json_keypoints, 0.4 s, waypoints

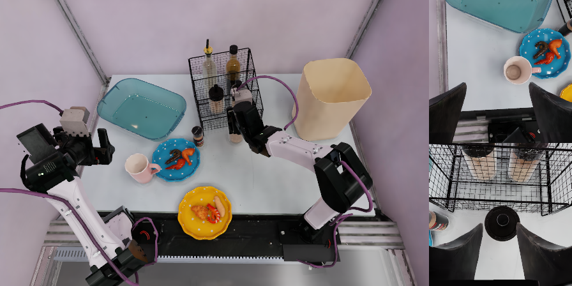R 381 -70 151, 86 23 -46, 26 -96 1, 46. L 186 354 290, 81 -7 -58, -8 -100 1, 86. Camera -198 -23 943, 52 4 -86, 1 -100 -4
{"right": {"points": [277.6, -97.5, 206.4, 372.0, -38.2, 151.2, 389.3, -101.6, 151.7]}, "left": {"points": [88.0, 361.9, 359.1, 181.5, 301.4, 290.1, 189.7, 406.6, 289.5]}}

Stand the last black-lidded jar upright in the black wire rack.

{"right": {"points": [299.5, -93.6, 189.1, 393.4, -34.2, 133.4, 410.9, -96.6, 134.0]}, "left": {"points": [88.0, 362.0, 359.1, 181.5, 301.3, 290.1, 189.7, 406.5, 289.4]}}
